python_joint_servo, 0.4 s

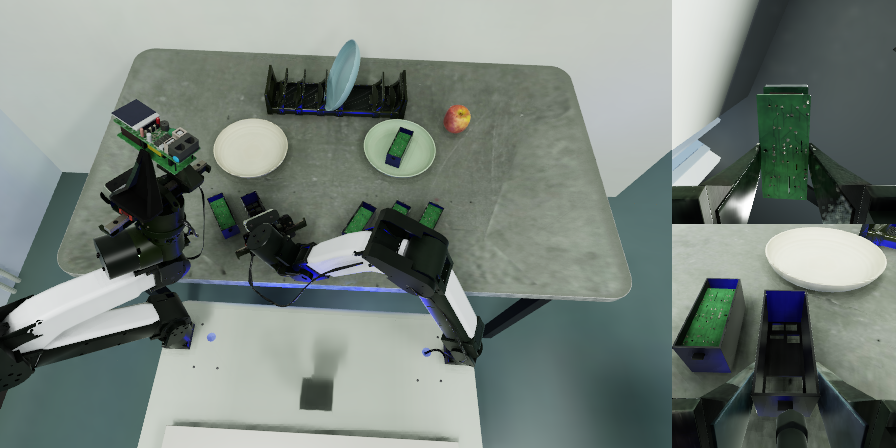R joints 72 121 65 19 34 21, 261 152 50, 73 45 -51, 52 -85 0, 40. L joints -52 42 27 87 0 -67, 105 188 524, 23 -24 94, -84 43 32, 35. Camera -187 -29 920, 47 1 -89, 5 -100 2
right.servo_j([1.249, 2.103, 1.134, 0.333, 0.588, 0.375])
right.gripper.move(0.040)
left.servo_j([-0.903, 0.738, 0.476, 1.510, -0.007, -1.163])
left.gripper.move(0.035)

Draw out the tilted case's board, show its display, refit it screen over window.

right.servo_j([1.250, 2.141, 1.130, 0.370, 0.600, 0.372])
right.gripper.move(0.000)
left.servo_j([-0.902, 0.734, 0.473, 1.496, 0.005, -1.159])
left.gripper.move(0.000)
